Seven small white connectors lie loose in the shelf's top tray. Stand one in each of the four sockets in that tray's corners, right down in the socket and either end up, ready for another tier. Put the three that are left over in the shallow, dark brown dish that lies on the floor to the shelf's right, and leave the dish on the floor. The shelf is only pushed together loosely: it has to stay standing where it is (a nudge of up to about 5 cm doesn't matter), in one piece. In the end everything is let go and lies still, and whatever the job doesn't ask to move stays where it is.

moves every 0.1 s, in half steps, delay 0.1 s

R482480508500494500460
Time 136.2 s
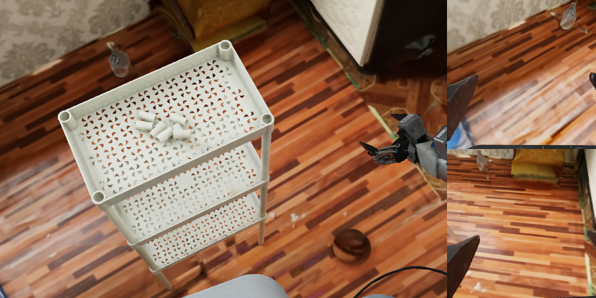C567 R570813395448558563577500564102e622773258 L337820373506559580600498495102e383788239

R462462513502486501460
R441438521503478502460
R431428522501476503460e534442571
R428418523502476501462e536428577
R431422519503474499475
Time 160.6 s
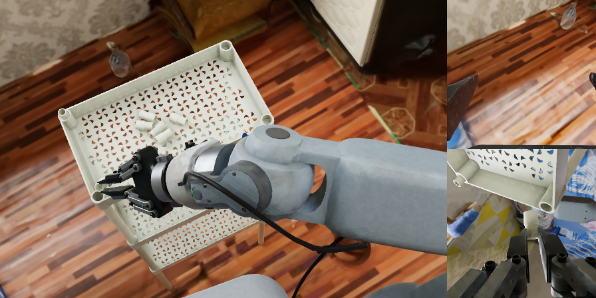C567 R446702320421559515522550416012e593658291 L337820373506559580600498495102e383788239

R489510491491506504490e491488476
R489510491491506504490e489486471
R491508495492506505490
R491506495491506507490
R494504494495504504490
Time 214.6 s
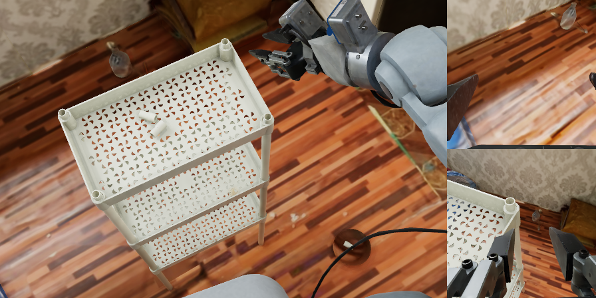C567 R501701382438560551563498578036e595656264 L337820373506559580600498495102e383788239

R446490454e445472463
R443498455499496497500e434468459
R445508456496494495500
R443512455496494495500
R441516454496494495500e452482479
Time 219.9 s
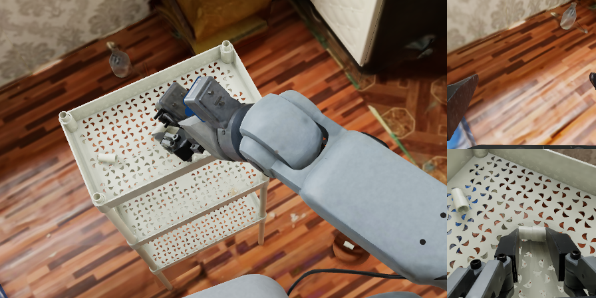C567 R464714352441572536553501585027e577647263 L337820373506559580600498495102e383788239

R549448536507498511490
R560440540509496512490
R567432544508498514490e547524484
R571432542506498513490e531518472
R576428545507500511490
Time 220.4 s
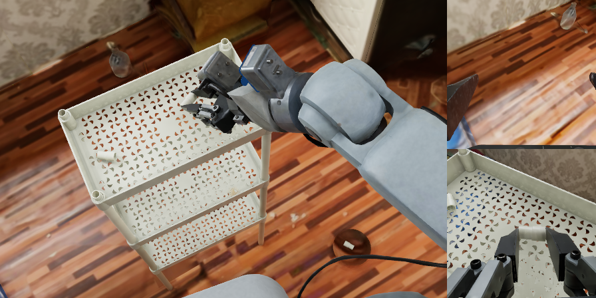C567 R479701361434565537550500587027e589653263 L337820373506559580600498495102e383788239

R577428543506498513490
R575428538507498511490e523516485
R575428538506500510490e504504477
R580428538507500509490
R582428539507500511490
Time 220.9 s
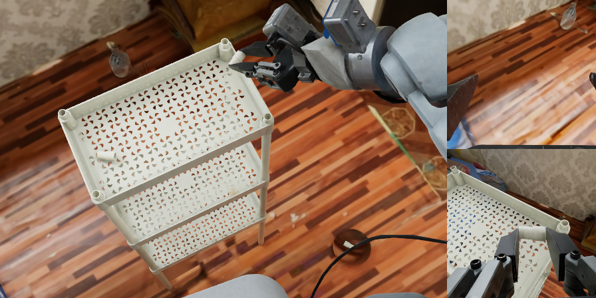C567 R499686369429559537547501588027e595657261 L337820373506559580600498495102e383788239

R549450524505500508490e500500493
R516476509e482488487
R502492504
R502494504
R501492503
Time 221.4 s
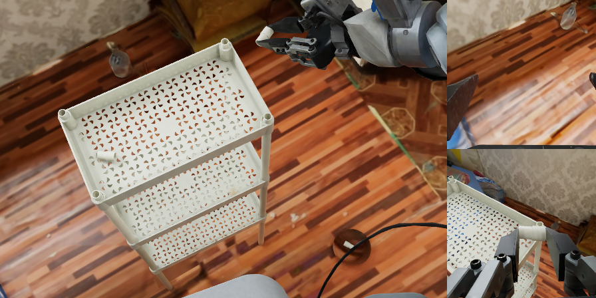C567 R505681372427557538547501588027e596658261 L337820373506559580600498495102e383788239

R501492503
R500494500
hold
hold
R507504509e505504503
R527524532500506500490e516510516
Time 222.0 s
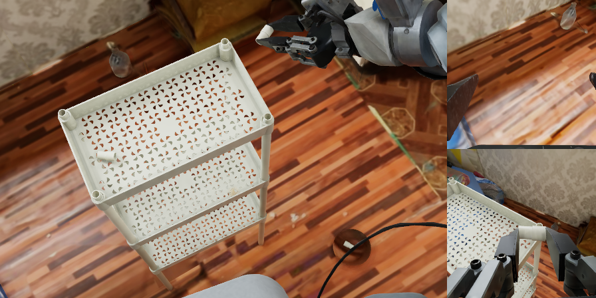C567 R505680373427556539547501588027e598659263 L337820373506559580600498495102e383788239

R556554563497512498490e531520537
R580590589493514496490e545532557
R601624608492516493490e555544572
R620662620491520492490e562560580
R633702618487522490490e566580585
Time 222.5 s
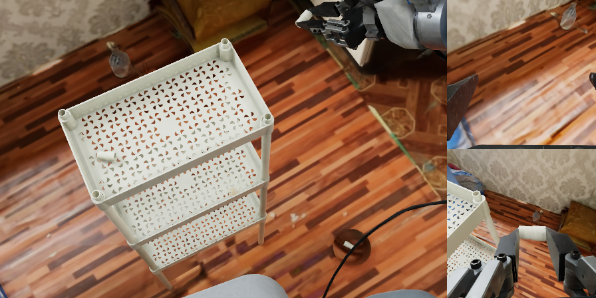C567 R528706397436561546559501581027e609670276 L337820373506559580600498495102e383788239

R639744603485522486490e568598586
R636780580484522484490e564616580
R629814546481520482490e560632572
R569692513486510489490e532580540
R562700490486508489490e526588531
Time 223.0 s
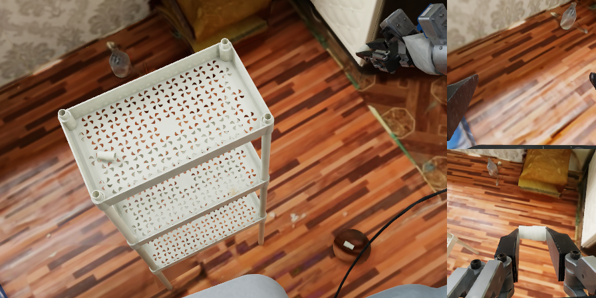C567 R560773414453576546572503569027e624696294 L337820373506559580600498495102e383788239

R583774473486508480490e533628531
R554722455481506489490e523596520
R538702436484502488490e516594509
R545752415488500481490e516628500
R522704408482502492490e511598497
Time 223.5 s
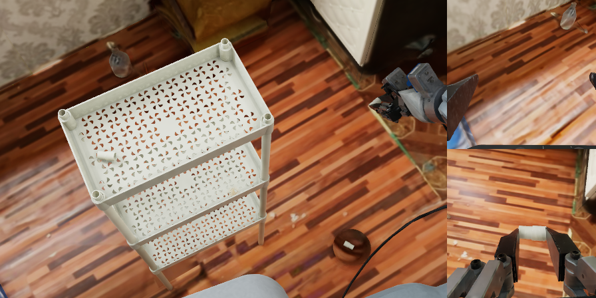C567 R576833403468586539574497567027e629721297 L337820373506559580600498495102e383788239

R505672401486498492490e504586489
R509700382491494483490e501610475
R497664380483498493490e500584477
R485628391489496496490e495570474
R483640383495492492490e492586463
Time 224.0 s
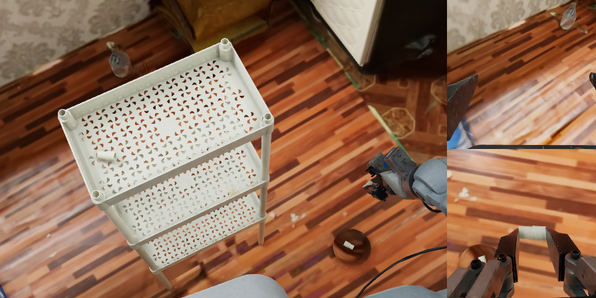C567 R576872380475591532572496570027e629747292 L337820373506559580600498495102e383788239

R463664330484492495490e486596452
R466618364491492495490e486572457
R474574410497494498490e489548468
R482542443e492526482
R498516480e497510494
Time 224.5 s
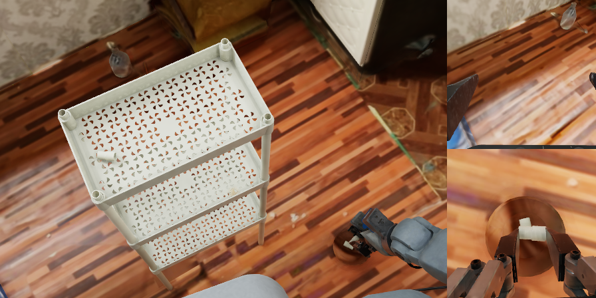C567 R568901348475594522567501574027e627762284 L337820373506559580600498495102e383788239

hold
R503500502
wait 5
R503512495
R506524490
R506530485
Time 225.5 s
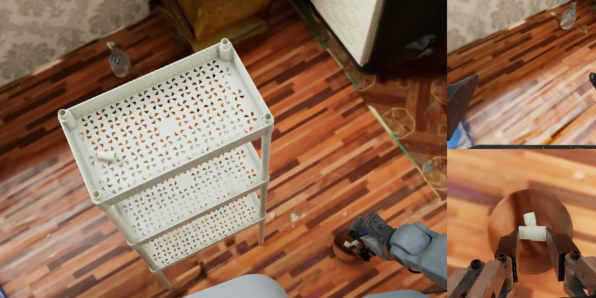C567 R569904347475594523567500574027e626764283 L337820373506559580600498495102e383788239

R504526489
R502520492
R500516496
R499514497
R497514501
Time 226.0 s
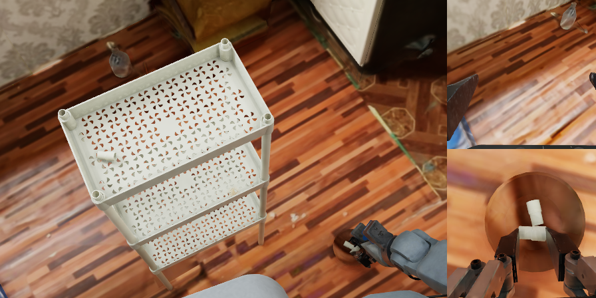C567 R570909345476594523567500574027e625767282 L337820373506559580600498495102e383788239

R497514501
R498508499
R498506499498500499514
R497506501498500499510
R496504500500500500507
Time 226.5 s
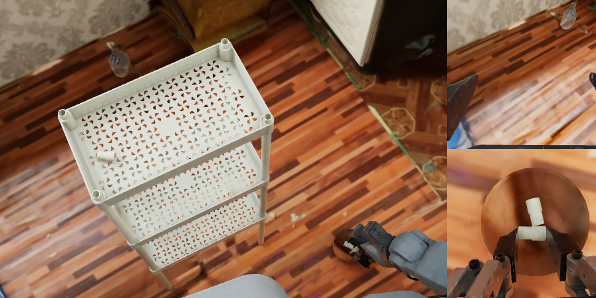C567 R569911345476594522568500574035e624769282 L337820373506559580600498495102e383788239

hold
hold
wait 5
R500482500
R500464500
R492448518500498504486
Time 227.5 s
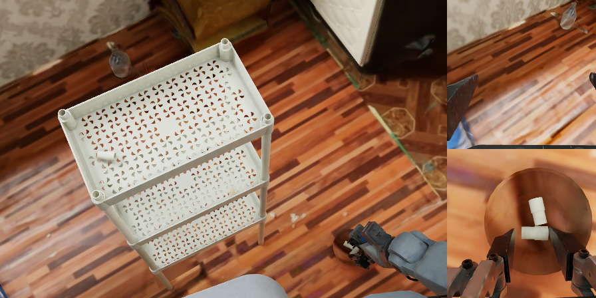C567 R570908345476595522568500574036e625767283 L337820373506559580600498495102e383788239

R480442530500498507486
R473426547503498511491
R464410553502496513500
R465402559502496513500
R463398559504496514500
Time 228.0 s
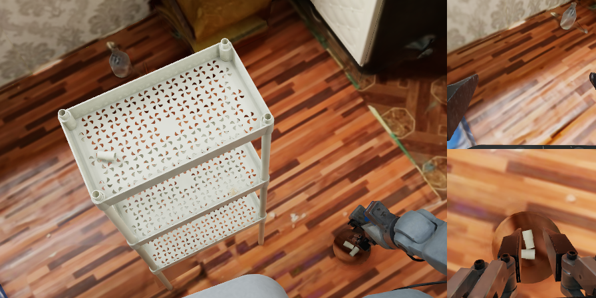C567 R564889355467592522566506575023e629755287 L337820373506559580600498495102e383788239

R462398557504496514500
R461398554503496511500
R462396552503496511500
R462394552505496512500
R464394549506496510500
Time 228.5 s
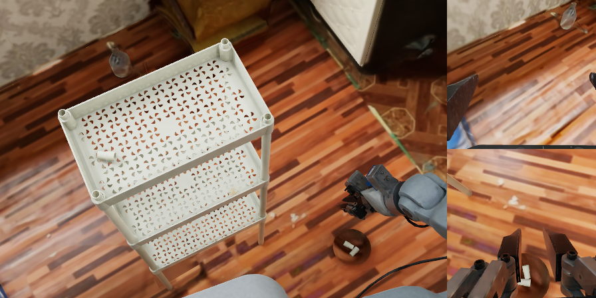C567 R555863369457587523563511577023e630741294 L337820373506559580600498495102e383788239

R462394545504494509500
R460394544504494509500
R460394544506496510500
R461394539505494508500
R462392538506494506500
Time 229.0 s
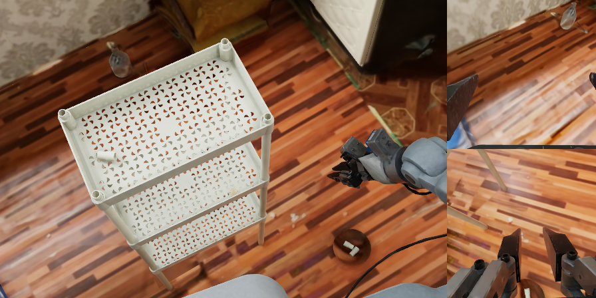C567 R546837380450583524559513580023e630725298 L337820373506559580600498495102e383788239

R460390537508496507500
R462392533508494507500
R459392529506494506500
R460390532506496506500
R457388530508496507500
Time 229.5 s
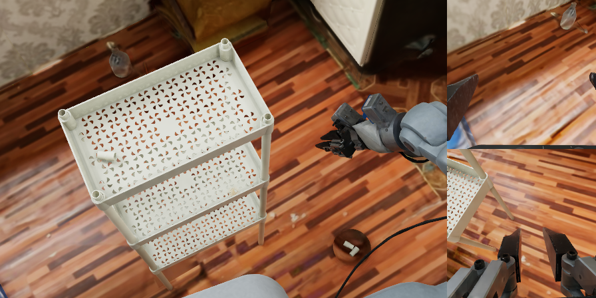C567 R537809388444579526556512582023e627713300 L337820373506559580600498495102e383788239

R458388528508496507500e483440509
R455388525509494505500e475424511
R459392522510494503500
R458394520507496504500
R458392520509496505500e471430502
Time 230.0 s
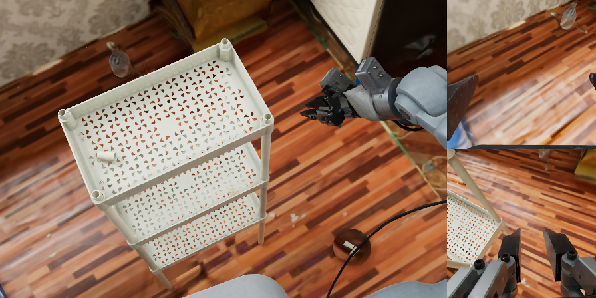C567 R526781394440574529552510585023e623700301 L337820373506559580600498495102e383788239

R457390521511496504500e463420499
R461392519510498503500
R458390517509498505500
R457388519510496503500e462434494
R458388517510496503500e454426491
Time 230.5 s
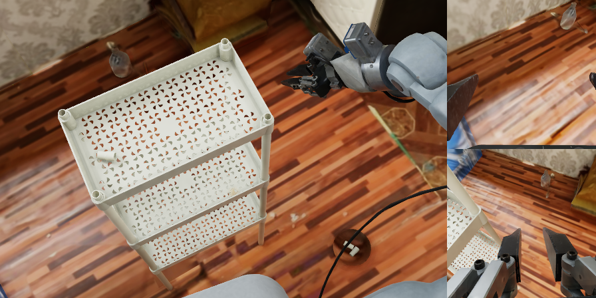C567 R515754398435569532549506587023e616686300 L337820373506559580600498495102e383788239

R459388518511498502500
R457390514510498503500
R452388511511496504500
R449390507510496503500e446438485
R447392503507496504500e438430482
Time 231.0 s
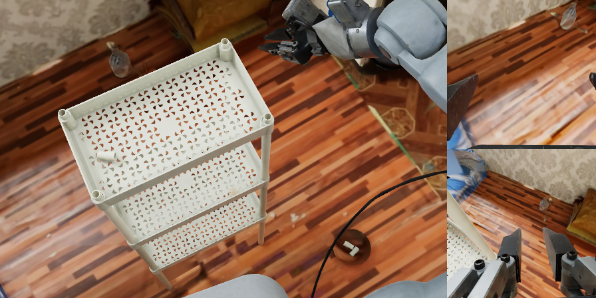C567 R503726401432565535547501588023e606672298 L337820373506559580600498495102e383788239

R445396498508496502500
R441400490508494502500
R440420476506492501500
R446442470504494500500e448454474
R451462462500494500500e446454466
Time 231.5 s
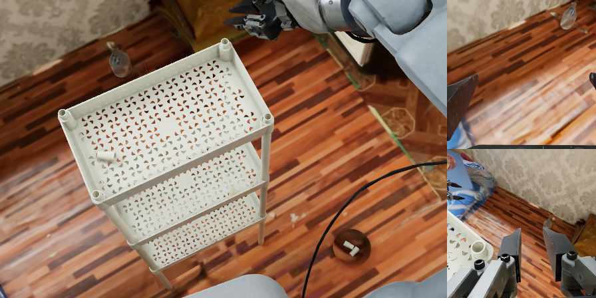C567 R488705397429562535542497591023e594660295 L337820373506559580600498495102e383788239

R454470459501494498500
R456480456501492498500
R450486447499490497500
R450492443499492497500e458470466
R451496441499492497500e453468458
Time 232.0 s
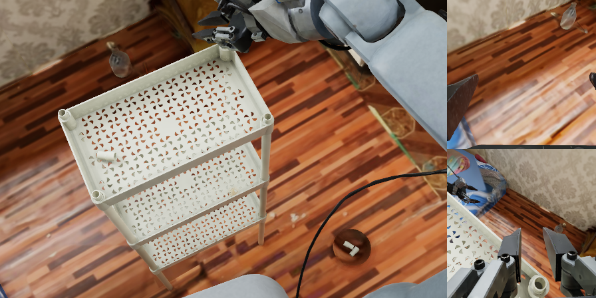C567 R476699385428562530536497593023e586653289 L337820373506559580600498495102e383788239

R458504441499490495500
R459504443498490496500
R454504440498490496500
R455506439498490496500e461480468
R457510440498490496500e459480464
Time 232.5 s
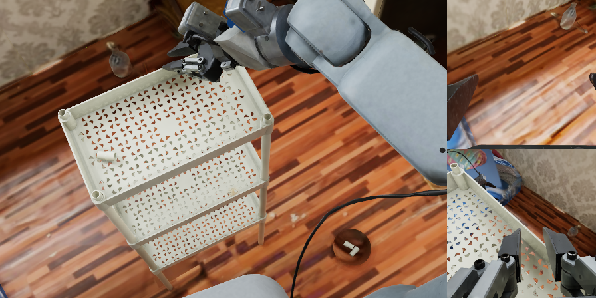C567 R464700371428565523528497596023e578648282 L337820373506559580600498495102e383788239

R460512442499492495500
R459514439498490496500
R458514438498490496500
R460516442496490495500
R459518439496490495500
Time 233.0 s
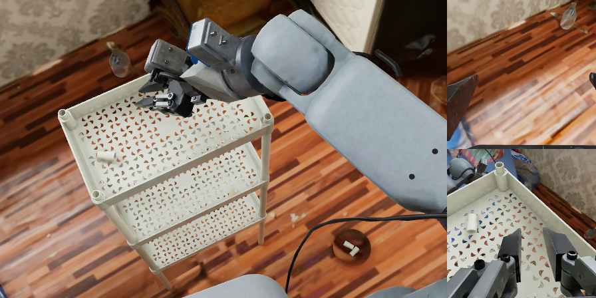C567 R454703357429568516520498598023e571645277 L337820373506559580600498495102e383788239

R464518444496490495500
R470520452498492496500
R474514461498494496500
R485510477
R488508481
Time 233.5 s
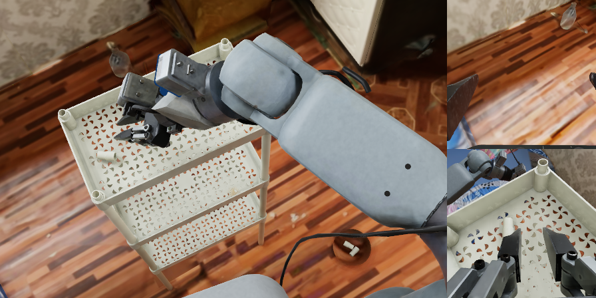C567 R447707346430571511514499599023e567644276 L337820373506559580600498495102e383788239

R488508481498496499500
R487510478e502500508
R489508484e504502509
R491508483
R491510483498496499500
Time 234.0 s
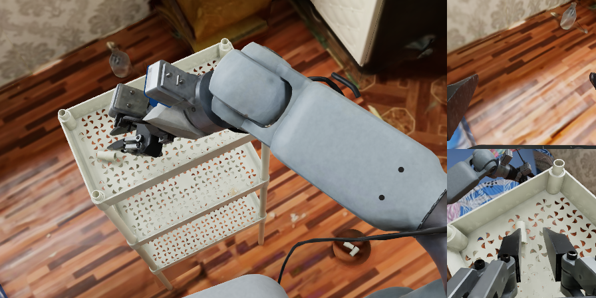C567 R445708343430571509513500599023e567644276 L337820373506559580600498495102e383788239

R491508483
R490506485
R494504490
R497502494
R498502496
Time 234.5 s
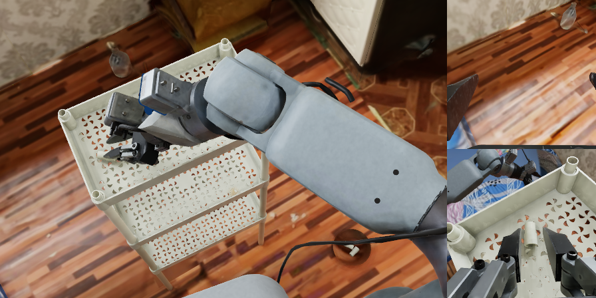C567 R443710341430571508512500599023e566644276 L337820373506559580600498495102e383788239

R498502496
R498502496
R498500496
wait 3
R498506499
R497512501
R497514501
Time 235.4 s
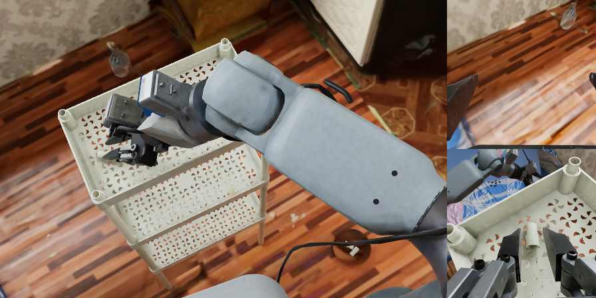C567 R443710341430571508511500599023e566644277 L337820373506559580600498495102e383788239

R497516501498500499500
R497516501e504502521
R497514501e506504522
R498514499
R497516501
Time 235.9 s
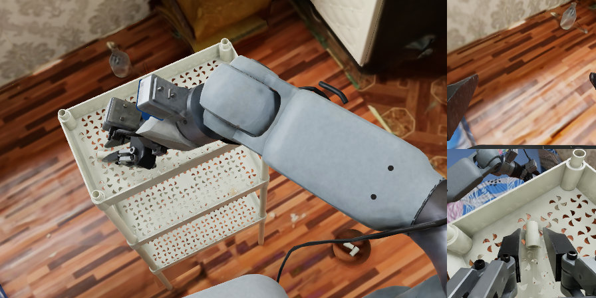C567 R442714341430571508511501599023e566644279 L337820373506559580600498495102e383788239

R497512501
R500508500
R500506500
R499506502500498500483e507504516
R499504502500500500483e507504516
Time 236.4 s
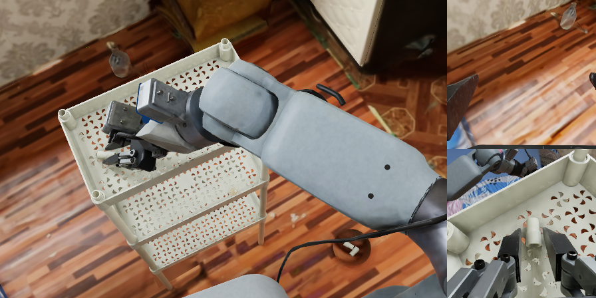C567 R441716341430571507511500599017e566645280 L337820373506559580600498495102e383788239

R500502500498500499489
R501500498498500499495
R502500501500500500495
R501500503500500500495
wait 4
R500490500
R500478500
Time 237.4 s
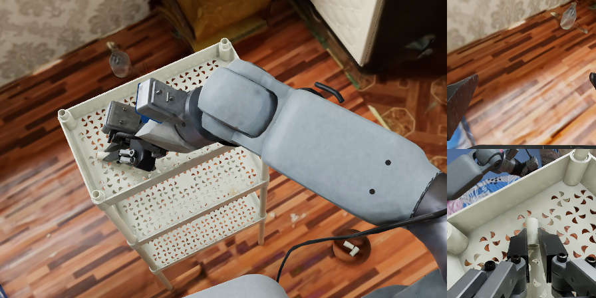C567 R442716341431572507511501599012e568645282 L337820373506559580600498495102e383788239

R516468509501500503490
R531462518501500505490
R552452530502502508490
R563444535501502510490
R568438538500502512490e544512480
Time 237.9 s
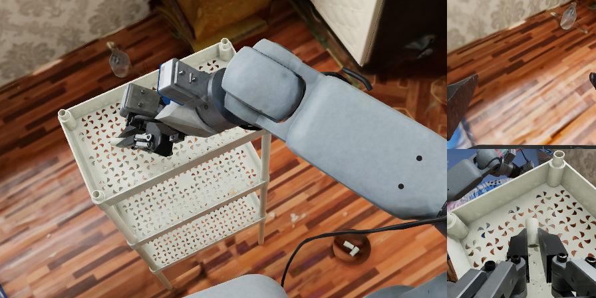C567 R451706345428569507511501599012e575647281 L337820373506559580600498495102e383788239

R570438539500502512490e536510475
R573436541503502511490
R575434542502502513490
R574434539502502513490
R574436539502502513490e524510479
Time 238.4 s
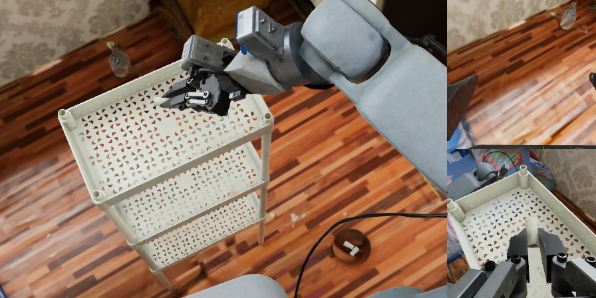C567 R471691355422562508511502599012e587652278 L337820373506559580600498495102e383788239

R575436538502502513490e516506477
R578440541505504512490
R546460525504502509490
R514484508
R499496497
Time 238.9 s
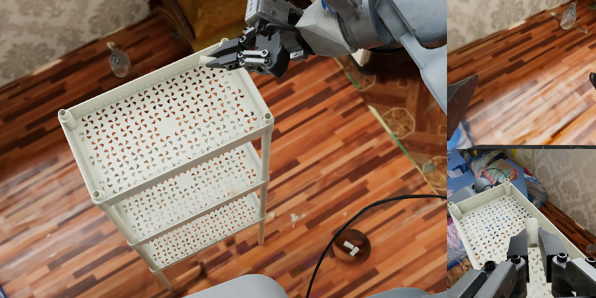C567 R484681362417555509512502599012e592655276 L337820373506559580600498495102e383788239

Re492496493
hold
hold
hold
hold
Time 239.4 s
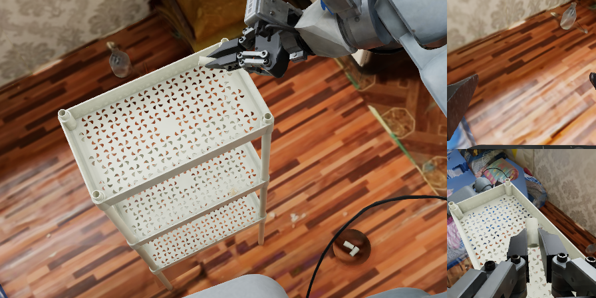C567 R484680361417555509512501599012e593655277 L337820373506559580600498495102e383788239

R508504510500502500490e502500501
R530520539500508500490e513510513
R562546580499518497490e532524528
R592580615497526498490e549538543
R620614636495530497490e560554552
R646656646494534494490e570570558
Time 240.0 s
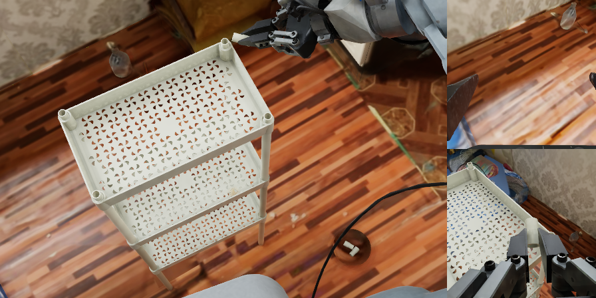C567 R503696383421557523529501596012e602664283 L337820373506559580600498495102e383788239

R663696645491538492490e575588558
R675742629487540487490e577606559
R679784598482538483490e573622553
R602676544487522490490e541574529
R597694520487520490490e538582522
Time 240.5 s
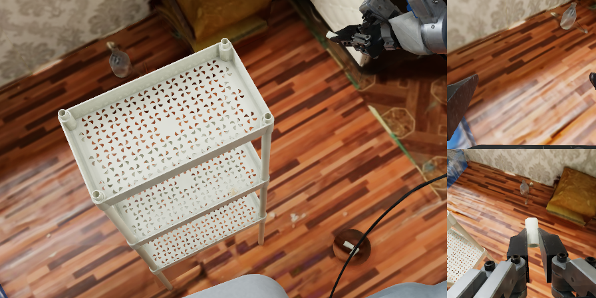C567 R544753412438569539557506582012e619688296 L337820373506559580600498495102e383788239

R630778512487524478490e550624522
R591724487482516487490e534594518
R570712460482512487490e525592508
R589774439486514476490e529628498
R559722428482510487490e521598496
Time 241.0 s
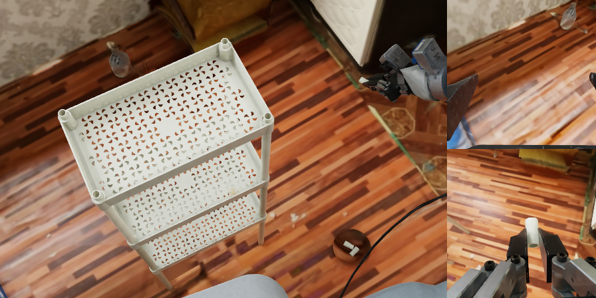C567 R571816409459582540570501571012e627713299 L337820373506559580600498495102e383788239

R531696409484504488490e513590489
R537732390489502480490e510620478
R512686389483502490490e505588484
R504654391487500490490e500576477
R498674378493496484490e495598465
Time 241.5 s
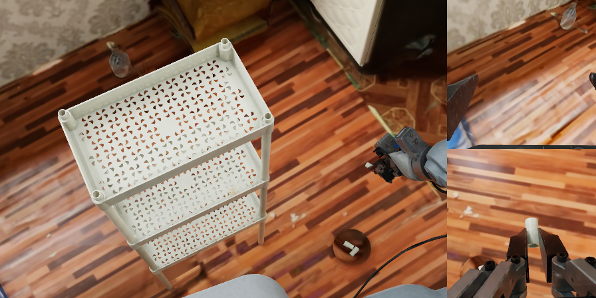C567 R578861388471590533572498570012e630741294 L337820373506559580600498495102e383788239

R472706316483494490490e491614453
R463654341489494491490e487590455
R464608379494494494490e486568461
R467576406495494497490e488550470
R480542444e492528482
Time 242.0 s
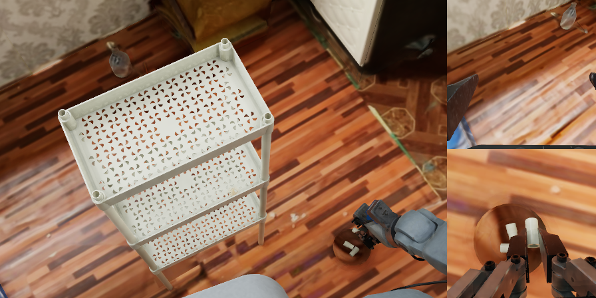C567 R568900350475594523568500574012e628760286 L337820373506559580600498495102e383788239

R496516479e497508494
R502502497
hold
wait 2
R509510505
R513522513
